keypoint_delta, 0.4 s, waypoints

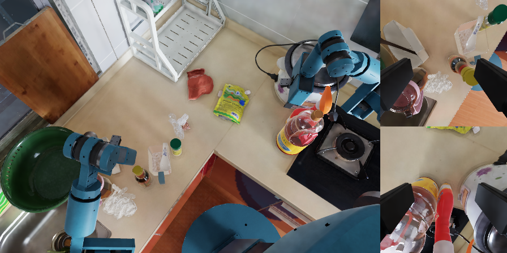R 352 845 466, 0 100 2, 27 -1 96, 72. L -223 842 245, 8 97 21, 98 -4 -18, 72. Camera 1074, 0 92 38, 100 0 0

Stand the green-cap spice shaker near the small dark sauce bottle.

R502502500501500501501500501 L630514554511495474545489550
